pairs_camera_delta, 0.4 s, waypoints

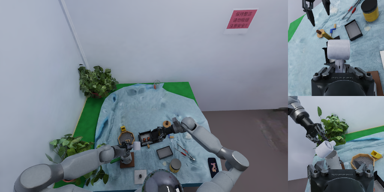R 54 311 1103, -89 37 27, 2 -56 83, 83. L -93 383 1099, 45 14 88, 5 98 -19, 24. Camera 1345, -2 -67 -75

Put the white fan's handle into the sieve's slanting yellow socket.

R: position x=+0 y=+1 z=+0 rotation rx=+0.1 ry=+0.0 rz=-0.1 grip=-1 | L: position x=+47 y=-38 z=+40 rotation rx=+26.4 ry=+6.8 rz=-14.4 grip=-24
